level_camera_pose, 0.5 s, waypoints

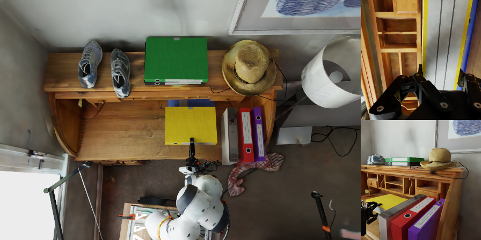R 69 1487 247, -1 8 100, -1 100 -8, 56. Camera 1794, 0 97 25, 100 0 0
R517872312499508600499600492056

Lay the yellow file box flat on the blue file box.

R520882335497507600500600493016
